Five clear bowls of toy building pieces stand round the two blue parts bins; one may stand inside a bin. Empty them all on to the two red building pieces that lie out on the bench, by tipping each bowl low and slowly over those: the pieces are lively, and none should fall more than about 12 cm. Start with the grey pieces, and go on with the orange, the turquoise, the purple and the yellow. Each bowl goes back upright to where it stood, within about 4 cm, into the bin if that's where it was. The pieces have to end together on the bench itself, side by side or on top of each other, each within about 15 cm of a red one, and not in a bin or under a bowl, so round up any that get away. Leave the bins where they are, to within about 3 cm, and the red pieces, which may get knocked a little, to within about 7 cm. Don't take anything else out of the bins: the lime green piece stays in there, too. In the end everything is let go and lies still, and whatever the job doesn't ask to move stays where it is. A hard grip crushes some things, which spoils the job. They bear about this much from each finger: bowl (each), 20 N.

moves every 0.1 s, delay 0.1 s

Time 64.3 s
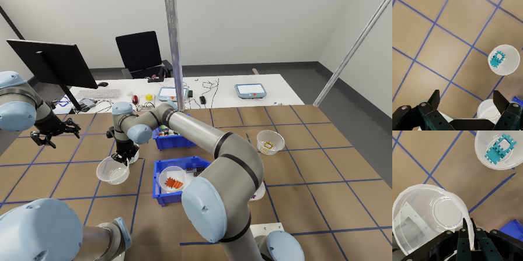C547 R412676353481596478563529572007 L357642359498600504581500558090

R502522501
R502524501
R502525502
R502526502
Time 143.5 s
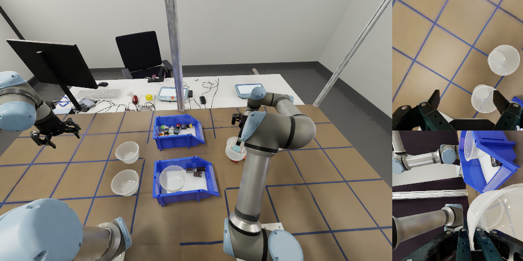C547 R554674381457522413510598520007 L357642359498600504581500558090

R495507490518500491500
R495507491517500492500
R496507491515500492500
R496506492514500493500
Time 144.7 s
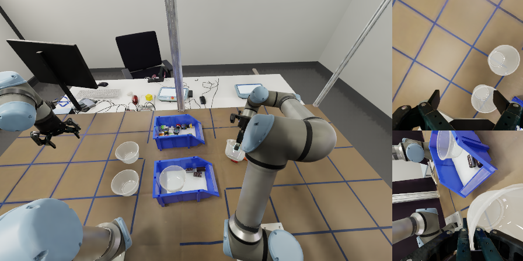C547 R551677376463557426525582551007 L357642359498600504581500558090

R498500496508500496500
R498500496508500496500
R498500496508499496500
R498500496508499495500
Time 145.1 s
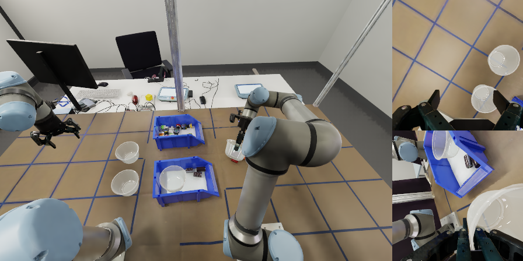C547 R551677375465563430528578556007 L357642359498600504581500558090

R498500496509499495500
R498500496508500496500
R498501496508500496500
R498501496508500496500
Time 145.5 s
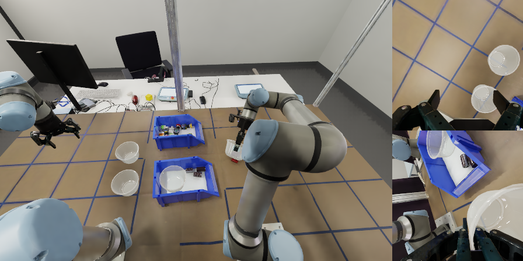C547 R551677375468568435530573561007 L357642359498600504581500558090

R498501496508500496500
R498501496508500496500
R499501497506500497500
R499500498504500498500
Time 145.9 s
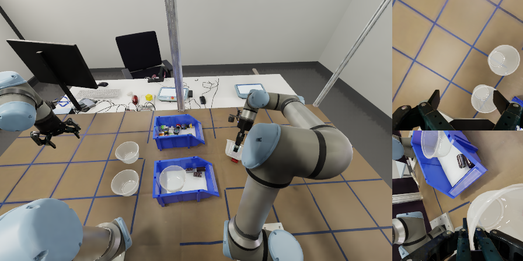C547 R550678374469573439533568566007 L357642359498600504581500558090

hold
hold
hold
hold
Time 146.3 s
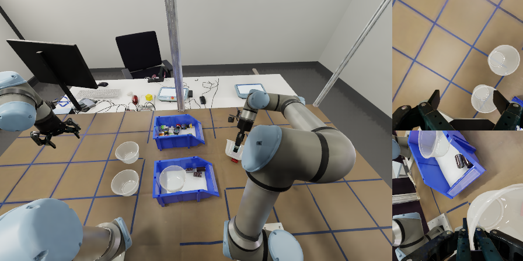C547 R550678374470575441533566568007 L357642359498600504581500558090

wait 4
R500501499500500499500
R500503498500501497500
R501506496500503494500
R501510494500506491500
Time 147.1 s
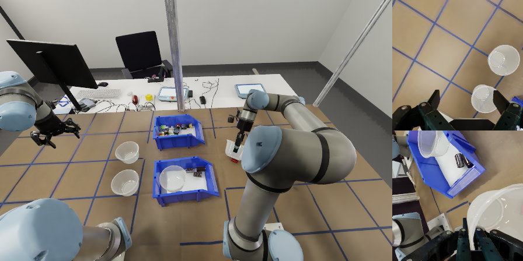C547 R550678373471576442534565568007 L357642359498600504581500558090

R502513491500508487500
R502517489500511483500
R502520486501514479500
R503523484501517476500
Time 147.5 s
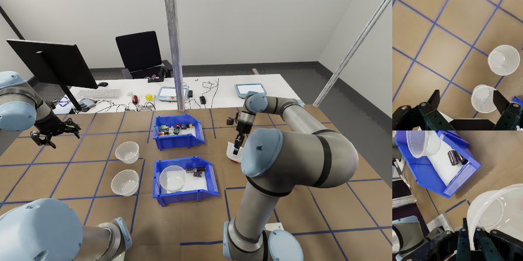C547 R550681371475579443545561565007 L357642359498600504581500558090

R503525482502520474500
R504527481503522472500
R504529479505524470500
R505530478507527469500
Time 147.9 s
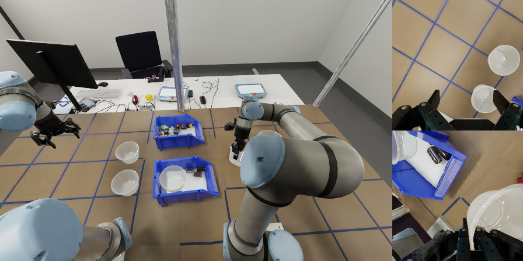C547 R551687367484584448566548557007 L357642359498600504581500558090

R506530477508529469500
R507530476510531469500
R507529476511532469500
R508529475513533470500
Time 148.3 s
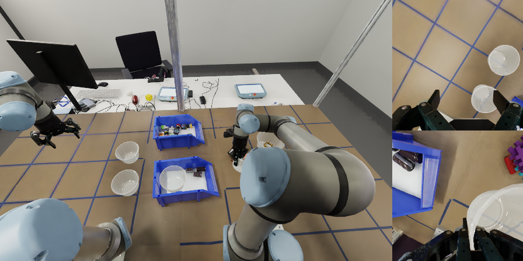C547 R552694362496589455588525541007 L357642359498600504581500558090

R508527475514533471500
R508526475516534473500
R508524476517534475500
R508522476517533477500
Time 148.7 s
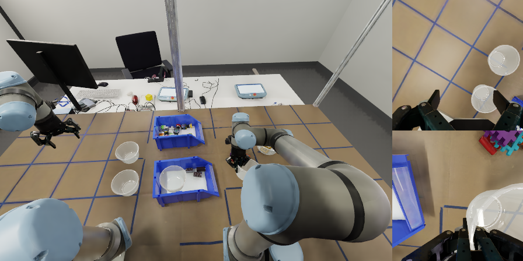C547 R554700356508594466599498517007 L357642359498600504581500558090

R508520477517532479500
R508518478517530481500
R508516480517528483500
R507514481516526485500
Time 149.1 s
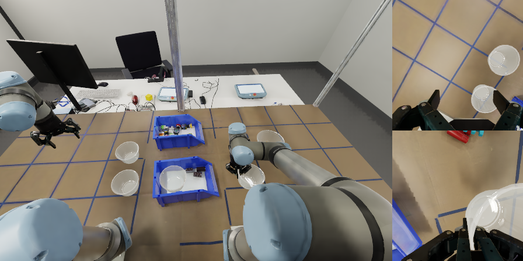C547 R556705350517595476597479488007 L357642359498600504581500558090

R506511483515523488500
R506509486513520490500
R505507489510516493500
R503505492507511495500
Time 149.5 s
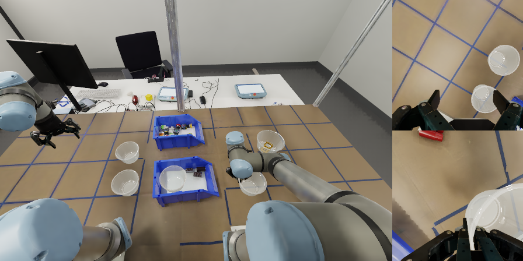C547 R558708346524596484590472466007 L357642359498600504581500558090

R502503495505507497500
R501502497503504498500
hold
hold
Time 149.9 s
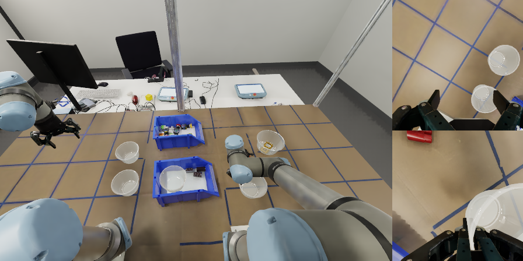C547 R559709344526596487586471458007 L357642359498600504581500558090

hold
hold
hold
hold
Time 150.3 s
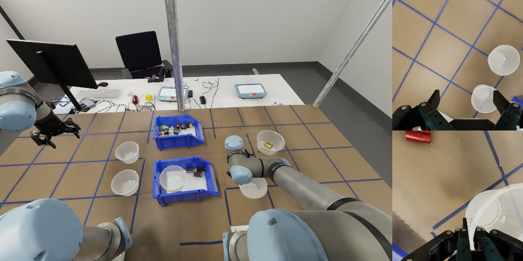C547 R559709344526596487586471457007 L357642359498600504581500558090

R498505501
R496511502
R495514503
R496515502
R498515501
R500514500
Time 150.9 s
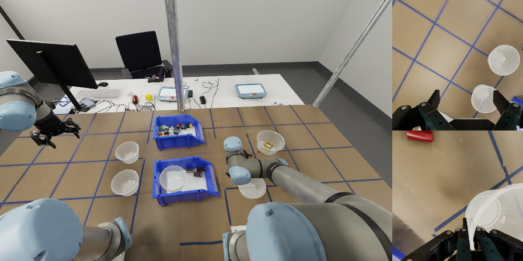C547 R558712345526596487586471457007 L357642359498600504581500558090

R501513499
R501510499499500500527
R501507499499500500527
R500503499499500500527
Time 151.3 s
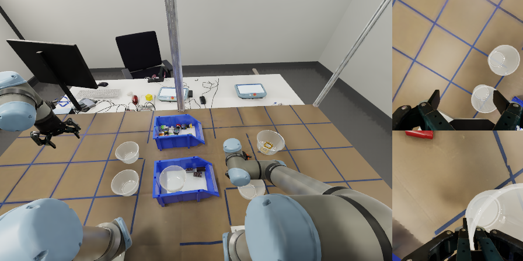C547 R558715345526596487586471458007 L357642359498600504581500558090

R500500500500500500527
R498494501500500500511
R497488502
R495482502
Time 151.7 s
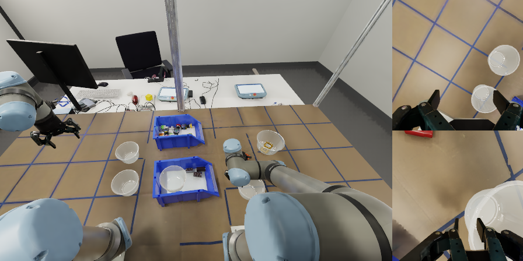C547 R558715344526596487586471458034 L357642359498600504581500558090

R494478504
R493477504
R494478504
R493478504
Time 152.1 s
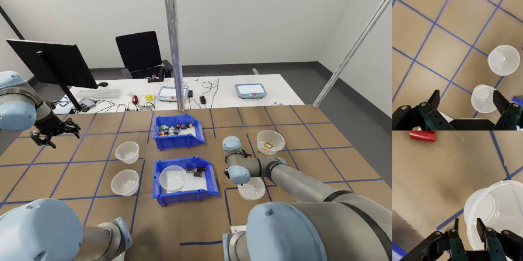C547 R557711345527596487586470458034 L357642359498600504581500558090

R493478504
R493477504
R493476504
R493476504
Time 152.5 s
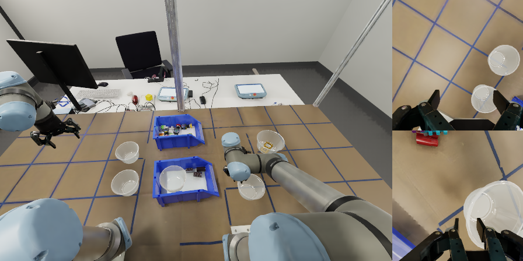C547 R555706346527596487586470458034 L357642359498600504581500558090

R494478504
R495484503
R497489502
R498494501
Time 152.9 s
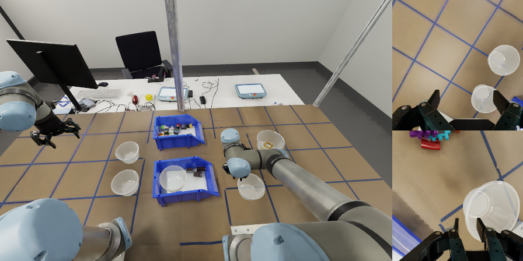C547 R554701346527596487586470458034 L357642359498600504581500558090

R499496501
R499498501
R499498501
hold
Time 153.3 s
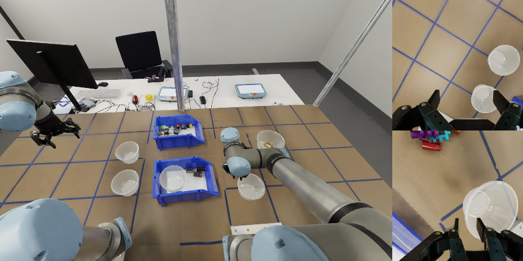C547 R553700347527596487586470458034 L357642359498600504581500558090

hold
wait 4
R503499509500499500500
R510494532500497500500
R524488567500493500500
